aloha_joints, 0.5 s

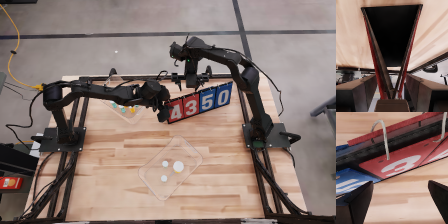R joints -39 126 114 -85 -13 -130, 221 -126 116, -27 3 -96, 1 100 3, 69. L joints 15 108 69 -2 -1 0, 136 -33 116, 21 -72 -66, 96 27 0, 42. Camera -311 -26 931, 45 0 -90, -2 -100 -1
[0.268, 1.893, 1.206, -0.038, -0.010, -0.002, 0.53, -0.684, 2.204, 1.984, -1.490, -0.230, -2.264, 0.86]

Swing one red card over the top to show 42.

[0.274, 1.894, 1.212, -0.047, -0.006, -0.002, 0.00, -0.666, 2.224, 2.005, -1.512, -0.197, -2.236, 0.85]
